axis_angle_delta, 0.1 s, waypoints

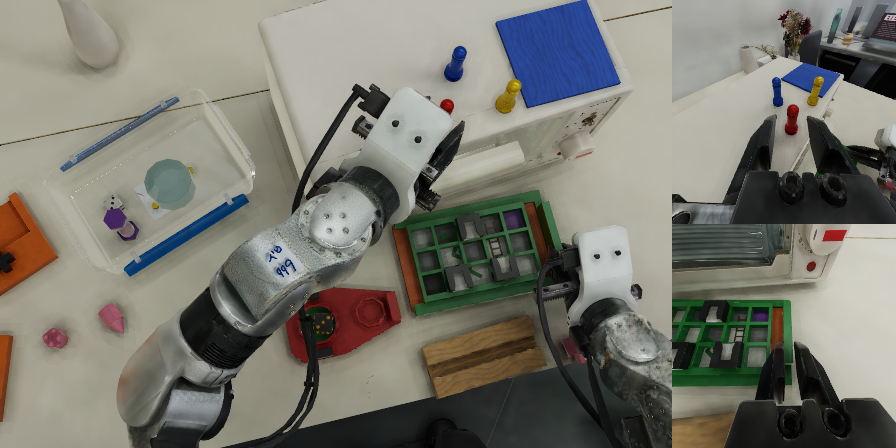R 265 -257 27, 78 0 -63, 0 -100 0, 9. L 373 -127 215, 60 -71 -37, -77 -64 -2, 30. Camera 142 16 819, 25 -5 -97, -21 -98 0

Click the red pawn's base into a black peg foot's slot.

right position: -0.1 0.0 0.0; rotation: -0.08 0.62 -0.78 0.6; gripper: 0.0
left position: 0.1 0.2 -0.3; rotation: 0.08 0.99 0.13 1.1; gripper: 3.1
